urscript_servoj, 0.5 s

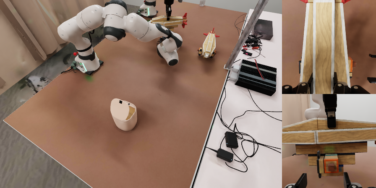R joints -4 61 37 -93 59 108 -139, 439 -19 128, -51 86 0, 86 51 0, 64. L joints -59 10 9 -115 0 125 -80, 389 89 226, 2 1 -100, 52 -85 0, 32. Camera 861 -1146 848, -33 52 -78, 87 50 -3
servoj([-0.0753, 1.0668, 0.6402, -1.6272, 1.0244, 1.8857, -2.4343]) # right
rq_move(70) # right
servoj([-1.0292, 0.1716, 0.1587, -2.0088, -0.0005, 2.1749, -1.4025]) # left
rq_move(162) # left

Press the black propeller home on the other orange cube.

servoj([-0.0437, 1.0798, 0.6672, -1.6269, 1.0427, 1.9309, -2.4696]) # right
rq_move(69) # right
servoj([-1.0292, 0.1716, 0.1587, -2.0096, -0.0006, 2.1749, -1.4025]) # left
rq_move(255) # left
